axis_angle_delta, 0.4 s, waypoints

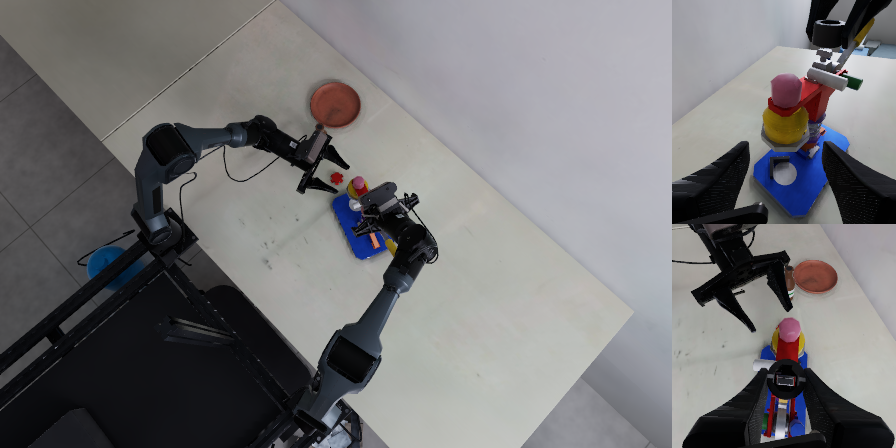R 412 -51 228, 16 68 -71, 97 -23 0, 31. L 415 71 157, 35 -86 -37, -93 -37 0, 66. Camera 105 -255 1337, 18 20 -96, 73 -68 0

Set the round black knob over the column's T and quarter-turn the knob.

right position: 0.1 0.1 -0.3; rotation: 0.86 0.42 -0.30 0.2; gripper: 0.0
left position: 0.0 0.0 0.0
